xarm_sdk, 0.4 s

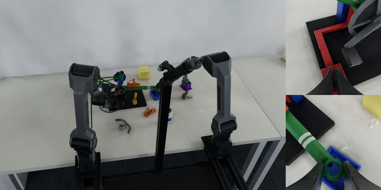R 410 -106 86, 36 52 -77, 74 -67 -11, 26. L 345 172 48, 65 -23 -72, -33 -95 0, 0. Camera -688 184 1000, 74 -13 -66, -16 -99 2
right.set_servo_cartesian([410.0, -106.5, 85.8, -171.8, -38.6, 42.7])
right.set_gripper_position(221)
left.set_servo_cartesian([344.7, 171.6, 47.8, 179.8, -43.7, -18.9])
left.set_gripper_position(0)

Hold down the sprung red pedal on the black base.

right.set_servo_cartesian([408.9, -107.3, 84.0, -171.1, -38.0, 42.1])
right.set_gripper_position(0)
left.set_servo_cartesian([343.2, 171.9, 46.0, 179.7, -42.3, -18.9])
